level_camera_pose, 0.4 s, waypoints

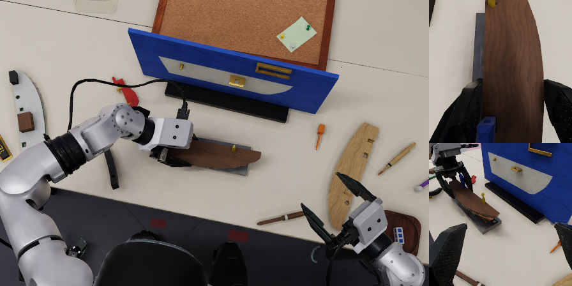R 189 779 123, -62 20 76, 77 0 63, 81. L -49 876 223, 69 71 -14, -19 -1 -98, 49. Camera 940, 0 96 26, 100 0 0
R547695281438520576577500563081 L488719306569571486481499402049

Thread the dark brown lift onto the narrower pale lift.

R547695281438520576577500563082 L488719306569571486481499402008
